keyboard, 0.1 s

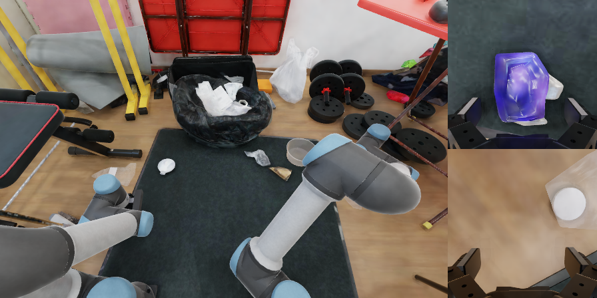R 618 904 603, 0 100 0, -61 0 -79, 85. L -398 937 383, 0 100 0, 11 0 -99, 85. Camera 953, 0 77 64, 100 -1 0

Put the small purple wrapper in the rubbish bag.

L> f1 x4
